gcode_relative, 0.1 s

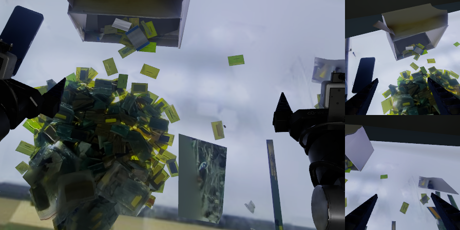R 442 -237 213, 81 8 -58, 12 -99 3, 103. L 445 288 212, 77 -27 -57, -33 -95 1, 96. Camera 186 7 1004, 24 2 -97, 9 -100 0

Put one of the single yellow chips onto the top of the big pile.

T2 G91 G1 X-1.5 Y-13.9 Z-5.9 A0.7 B0.5 C-2.1 S90.9
